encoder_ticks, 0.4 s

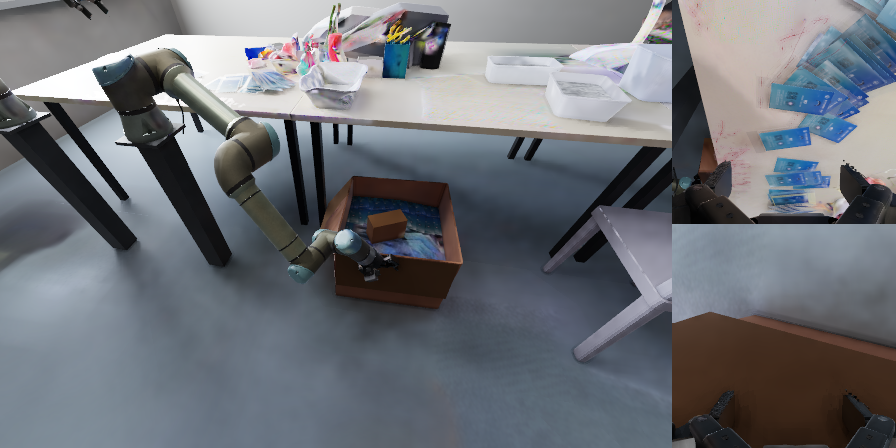R joints -24 23 22 -157 -63 -118, -105 -1186 -455, 28 -48 -83, -11 84 -53, 87. L joints 63 -100 119 -128 -121 56, 416 93 274, 3 -57 -82, 100 6 0, 87. Camera -739 -1131 450, 68 15 -72, 20 -98 -2
1779,2310,2294,264,1329,702,87,2770,912,3401,586,676,2680,87

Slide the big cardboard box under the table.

1789,2296,2320,252,1331,706,88,2770,912,3401,586,676,2680,87
